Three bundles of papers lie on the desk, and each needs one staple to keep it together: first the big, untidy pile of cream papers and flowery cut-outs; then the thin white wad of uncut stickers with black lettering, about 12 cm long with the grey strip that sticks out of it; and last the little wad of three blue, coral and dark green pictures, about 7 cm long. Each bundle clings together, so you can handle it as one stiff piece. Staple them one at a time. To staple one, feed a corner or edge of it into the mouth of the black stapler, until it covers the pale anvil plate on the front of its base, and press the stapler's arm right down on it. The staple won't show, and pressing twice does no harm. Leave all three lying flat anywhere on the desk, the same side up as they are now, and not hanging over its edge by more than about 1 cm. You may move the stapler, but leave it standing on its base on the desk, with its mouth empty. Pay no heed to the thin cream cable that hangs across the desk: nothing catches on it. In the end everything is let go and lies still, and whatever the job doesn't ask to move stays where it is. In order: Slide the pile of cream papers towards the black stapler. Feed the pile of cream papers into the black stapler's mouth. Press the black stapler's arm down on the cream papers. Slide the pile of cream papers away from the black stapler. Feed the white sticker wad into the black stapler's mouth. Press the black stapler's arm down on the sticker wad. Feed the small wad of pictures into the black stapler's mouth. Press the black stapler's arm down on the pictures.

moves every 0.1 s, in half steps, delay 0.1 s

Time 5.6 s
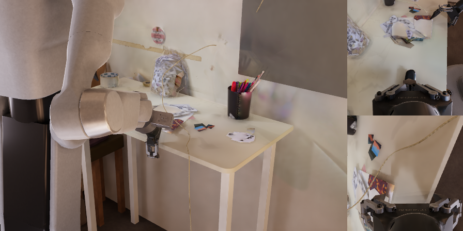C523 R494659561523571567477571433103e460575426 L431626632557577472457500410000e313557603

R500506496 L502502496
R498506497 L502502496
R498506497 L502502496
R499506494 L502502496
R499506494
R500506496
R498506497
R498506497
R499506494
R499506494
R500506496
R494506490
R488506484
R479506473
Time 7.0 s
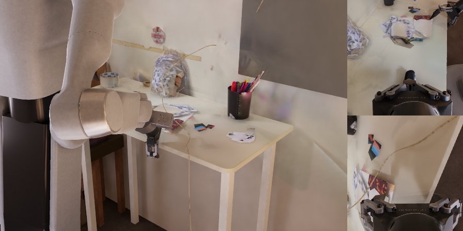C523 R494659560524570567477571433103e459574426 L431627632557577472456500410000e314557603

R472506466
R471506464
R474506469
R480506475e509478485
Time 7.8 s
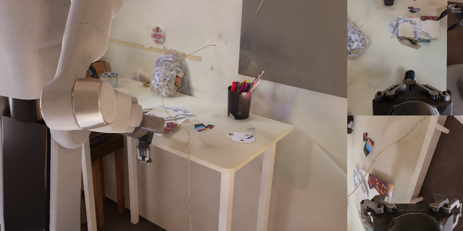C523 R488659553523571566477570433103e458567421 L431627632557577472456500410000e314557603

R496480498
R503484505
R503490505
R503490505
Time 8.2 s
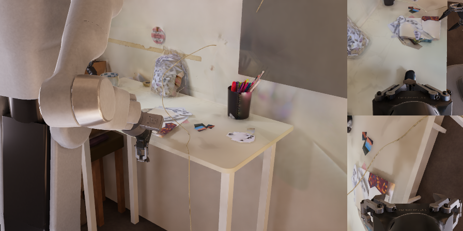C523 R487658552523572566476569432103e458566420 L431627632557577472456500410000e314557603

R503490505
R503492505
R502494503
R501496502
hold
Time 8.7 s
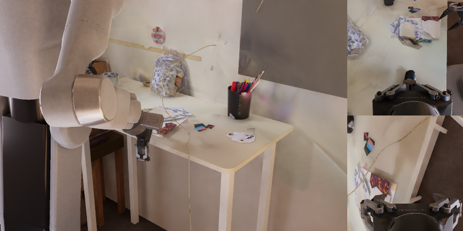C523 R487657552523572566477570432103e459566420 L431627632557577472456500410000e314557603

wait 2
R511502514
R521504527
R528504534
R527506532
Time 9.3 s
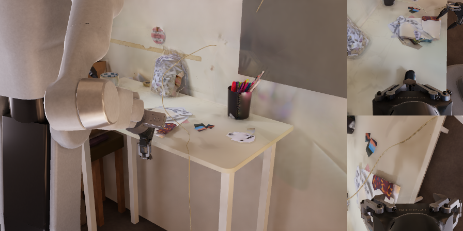C523 R489657555523571566476570433103e460569422 L431627632557577472456500410000e314557603

R518510522
R509512511
R501514502
R498514501
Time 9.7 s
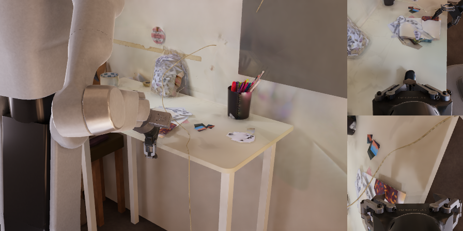C523 R493659559523571566477570433103e462573425 L431627632557577472456500410000e314557603

R497510502
R497508499
R492508491
R485508483
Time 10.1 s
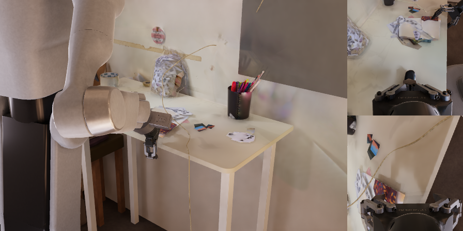C523 R493659559524571567477571433103e461573425 L431627632557577472456500410000e314557603

R475508471
R467508462
R464508457
R462508455
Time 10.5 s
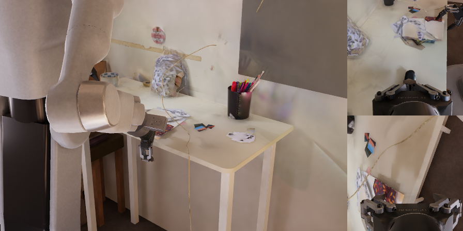C523 R488659554524570567477571434103e459568421 L431627632557577472456500410000e314557603

R462508455
R462508455
R473508468
R483508480
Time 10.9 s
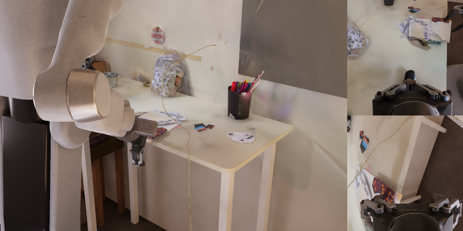C523 R483659547524570567477571433103e456562418 L431627632557577472456500410000e314557603

R491494489
R492484491e508482490
R496480500513490499500e520476487
R497484507527482497500
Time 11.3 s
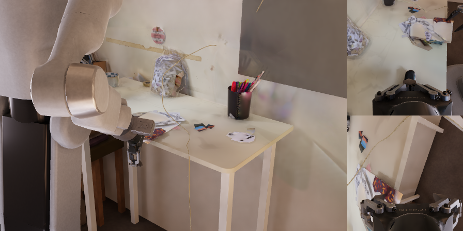C523 R481656546522569569478572434103e457559416 L431627632557577472456500410000e314557603

R503500493527482497500
R503502493527484497500
R502500496527482497500
R502500496527482497500
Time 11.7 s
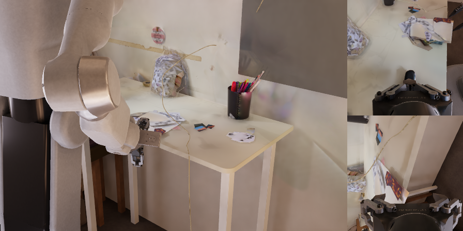C523 R480653548512550586487587452103e464557415 L431627632557577472456500410000e314557603

R506500499527482495500
R503502498527482495500
R500500500528482496500
R500500500528482499500
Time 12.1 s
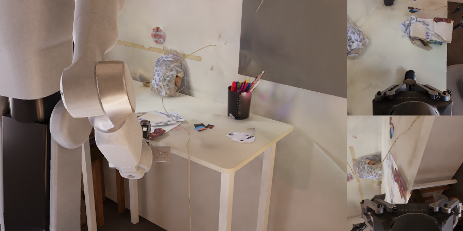C523 R481650548504532595494595469103e469560417 L431627632557577472456500410000e314557603

R501502502527482497500
R503502501528482496500e521548534
R501500502528482496500
R504502502528484496500
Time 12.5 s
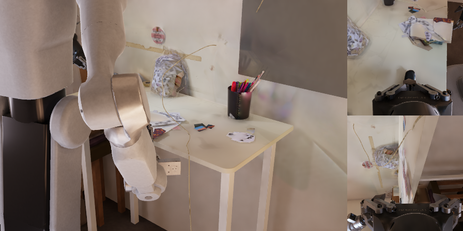C523 R481648549490507599499600493103e475569423 L431627632557577472456500410000e314557603

R502506503515490498500
R503512501
R497504499
R497504499
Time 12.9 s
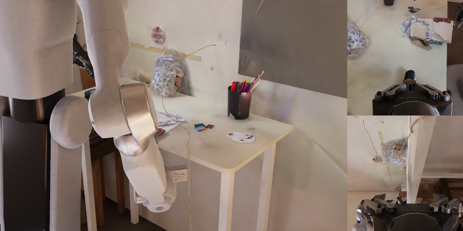C523 R481648550485501599500600499103e477574427 L431627632557577472456500410000e314557603

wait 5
R500500500500500500460
R500500500500500500460
R500500500500500500460
R500500500500500500460
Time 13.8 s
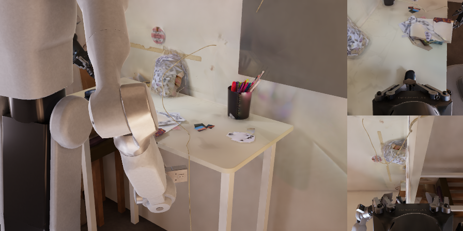C523 R481648550485501599500600499063e477574427 L431627632557577472456500410000e314557603

R500500500500500500460
R500500500500500500460
R500500500500500500465
R500500500500500500478
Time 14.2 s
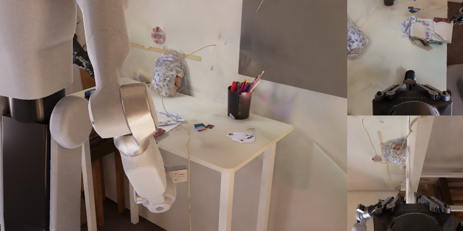C523 R481648550485501599500600499015e477574427 L431627632557577472456500410000e314557603

R500500500500500500493
R500500500500500500495
R500500500500500500495
R500500500500500500495
R500494500
R500488500
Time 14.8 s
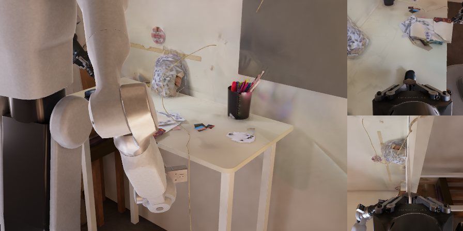C523 R481648550485501599500600499006e477573427 L431627632557577472456500410000e314557603

R502482499
R503480501
R503482501
R502482499
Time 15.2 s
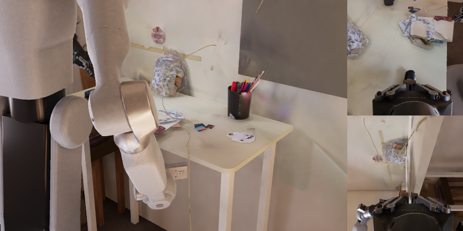C523 R481646550485501599500600499006e478572426 L431627632557577472456500410000e314557603

R502488499
R502494499
R503496501
hold
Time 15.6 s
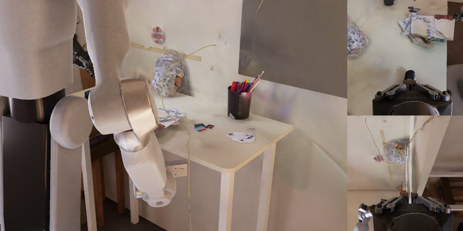C523 R481644549485501599500600499006e478571425 L431627632557577472456500410000e314557603

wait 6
R481500519 L502504499
R463500535500498500495 L505508497
R449496546 L507512496
R451496547503496501495 L504512495
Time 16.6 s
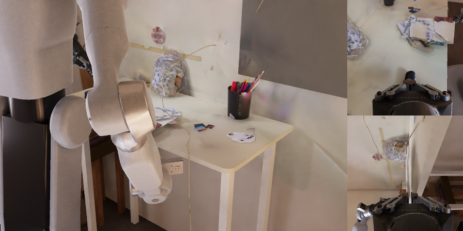C523 R477644553485502599501600498006e476572426 L432627632557577472456500410000e314558603

R450496548 L502512496
R453496549501496502495 L502512496
R450496548 L504512495
R451496550502496499495e469528519 L505512497
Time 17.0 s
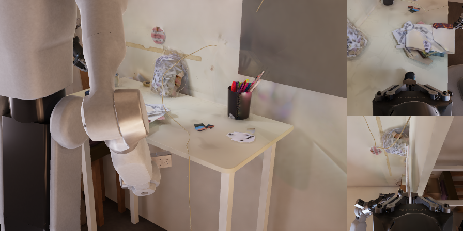C523 R467644562482501598500600499006e473577429 L433629631557577472456500410000e315559603

R450496548e466528521 L505512497
R454494547503498501495 L504514495
R453496546 L502514496
R458496543501496502495 L502512496
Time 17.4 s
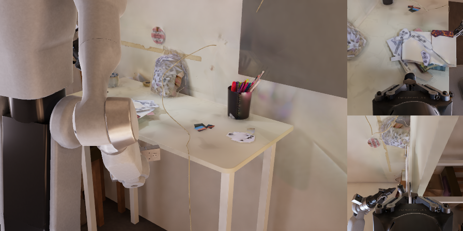C523 R458644571480501598501600499006e468581433 L435631630557577472456500410000e316560603

R468496532 L502508499
R483504518 L503516498
R491512508 L503526498
R495512503 L502522496
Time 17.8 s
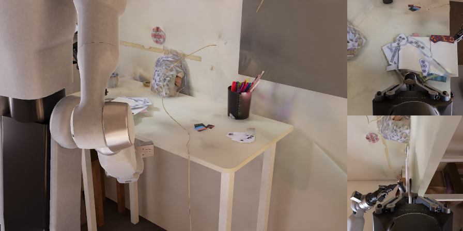C523 R453645576479501598500600499006e466585436 L436634629557577472456500410000e317561603

R497504502 L501518497
L501518497
L501522497
L499518498
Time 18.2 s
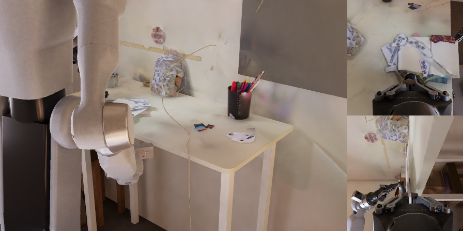C523 R453646576479501598500600499006e466585436 L437636629558577472456500410000e317562603

L496518498
L493518500
L490520499
L490520499
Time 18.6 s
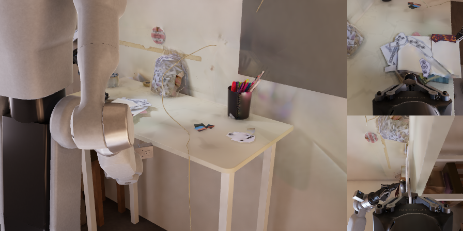C523 R453646576479501598500600499006e466585436 L437638628558576472456501410000e318563603

L490518499
L490516499
L490514499
L490514499
L490514499
L490514499
L490514499
L490514499
L490514499
L490514499
L490514499
L490514499
L490514499
L489498502
R500496500 L488484503
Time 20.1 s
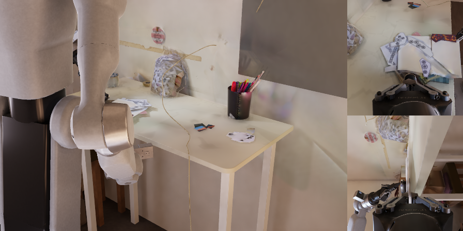C523 R453646576479501598500600499006e466585436 L437638628558576472456501410000e318562603

R513492490 L487472506
R526490477 L491464508
R545498458 L494460509
R552506447 L496456509
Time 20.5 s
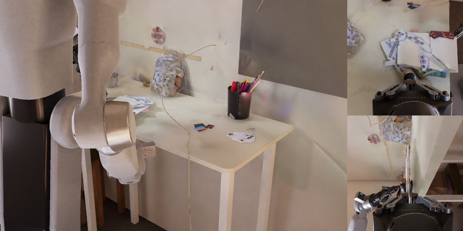C523 R456643574479499598499600501006e467583435 L435634629557577472456499410000e316561603

R557512443 L501468506
R556514442 L503482505
R556514442 L501490502
R556514442 L501492502
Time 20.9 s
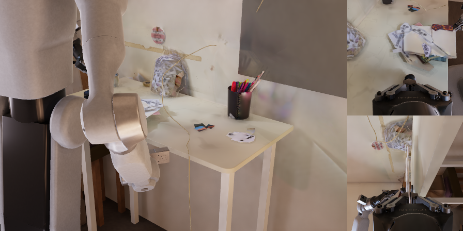C523 R467643563479499598499600501006e473578430 L435630629557577472456499410000e316559604

R553512446 L501492502
R547512454e509482487 L501492502
R538512462e504488491 L500492504
R523512476 L500494504
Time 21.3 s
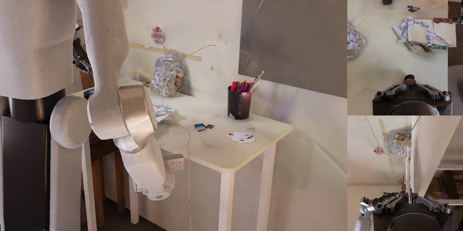C523 R475643556479499598500600501006e477575428 L435630629557577472456500410000e316559604

R517514478
R517514478
R520516478
R517514482
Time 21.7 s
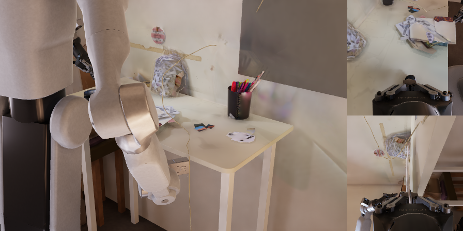C523 R479644552479499598500600501006e477574428 L435629630557577472456500410000e316559604

R515510483
R511508488
R507512493
R504516495
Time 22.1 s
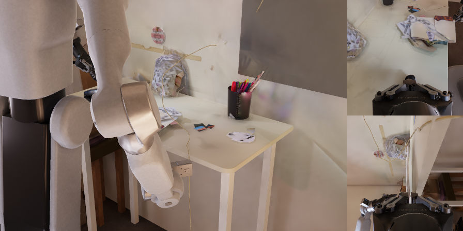C523 R481645550479500598500600500006e478574428 L435629630557577472456500410000e316559604

R502518496
R500520496
R500516496
R500512496
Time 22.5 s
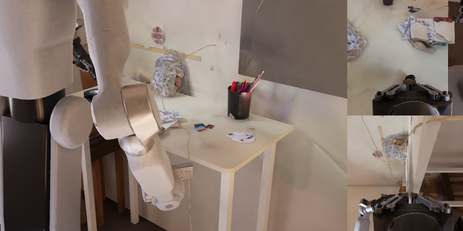C523 R481647550479500598500600500006e478575429 L435629630557577472456500410000e316559604

R500508496
R500506496
R502506496
R502506496
R502506496
R501504497
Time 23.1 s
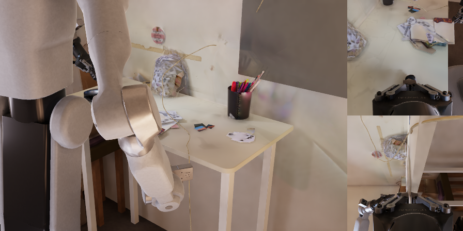C523 R481648550479500598500600500006e478575429 L435629630557577472456500410000e316559604

hold
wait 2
R500500500500500500531
R500500500500500500531
R500500500500500500525
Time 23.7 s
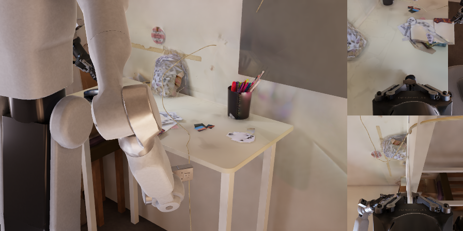C523 R481648550479500598500600500019e478575429 L435629630557577472456500410000e316559604

R500500500500500500507
hold
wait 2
R488500484489500497500
R476498470478500495500
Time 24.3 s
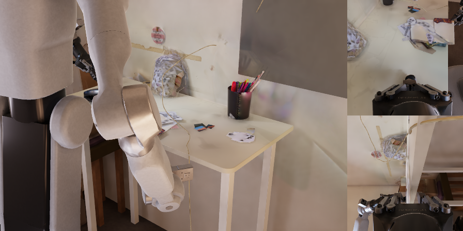C523 R480649549479504598501600496035e478572427 L435629630557577472456500410000e316559604

R468488475475500494500
R466480491475500494500
R465474512478500495500
R468472527478500495500
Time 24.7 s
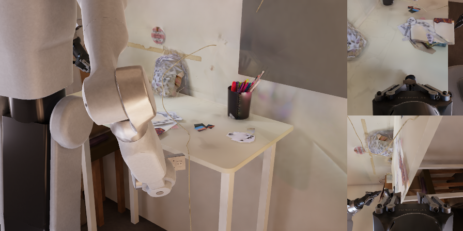C523 R474649545479525595505597476035e476562419 L435629630557577472456500410000e316559604

R468468536478502495500
R467466537481502496500e474478485
R479474527490500499500
R497482518
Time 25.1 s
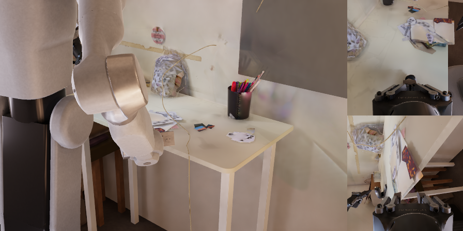C523 R469646551480538590508593463035e474557416 L435629630557577472456500410000e316559604

R508496509
R508496509
R511498514
R515498521
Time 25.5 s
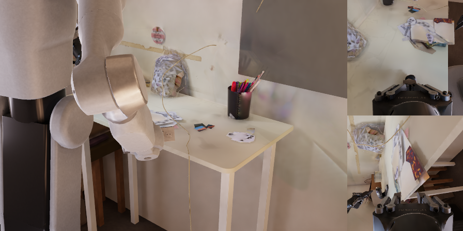C523 R470644553480538590507592462035e474558417 L435629630557577472456500410000e316559604

R521498527
R525498529
R527498532
R527498532
